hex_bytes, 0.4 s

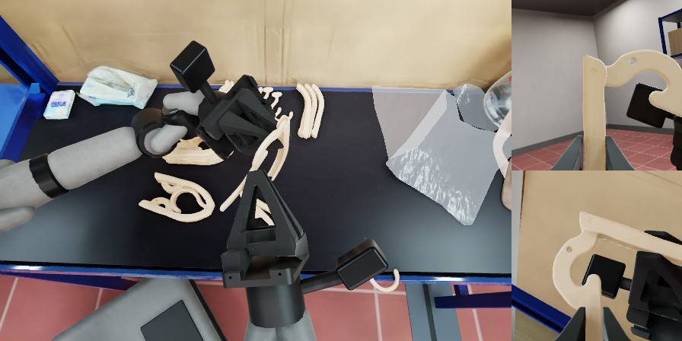R -7 297 120, -14 -34 93, 27 89 37, 9. L 16 309 181, 64 -47 -61, -63 14 -76, 11. Camera 550, -3 91 41, 100 3 0

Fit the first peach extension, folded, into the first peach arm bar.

7FC8987E9A547F158EFFF83988082B9AE804541FFF
